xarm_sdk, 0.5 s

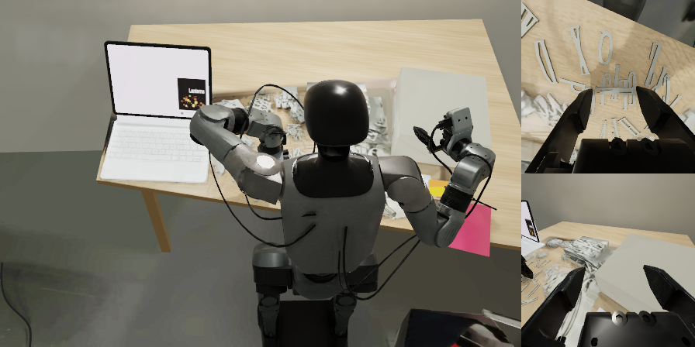R 231 -283 182, 88 37 -28, 38 -93 -5, 82. L 196 105 14, -17 -1 -98, -11 99 1, 58. Camera -601 159 1236, 55 -2 -83, -3 -100 0
right.set_servo_cartesian([231.3, -282.5, 181.7, -170.4, -73.3, 12.9])
right.set_gripper_position(850)
left.set_servo_cartesian([196.3, 104.8, 14.4, 179.6, -10.1, -173.5])
left.set_gripper_position(596)

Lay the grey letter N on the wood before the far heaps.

right.set_servo_cartesian([231.3, -282.3, 181.9, -170.5, -73.3, 13.0])
left.set_servo_cartesian([196.4, 104.9, 15.4, 179.7, -10.1, -172.9])
left.set_gripper_position(487)
